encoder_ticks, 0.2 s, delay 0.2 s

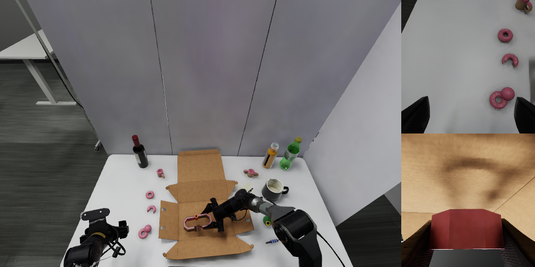R joints 29 122 -69 64 49 57, 289 14 54, -15 70 -70, -97 -22 -2, 55. L joints 13 40 -35 -1 51 0, 195 352 217, 60 14 -79, 23 -97 0, 79. Camera -46 32 945, 71 2 -71, 3 -100 1
2376,3435,1267,2776,2610,2693,55,2197,2503,1652,2040,2625,2052,79

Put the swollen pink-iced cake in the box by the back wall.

2377,3453,1271,2793,2604,2669,49,2200,2514,1647,2047,2638,2048,80
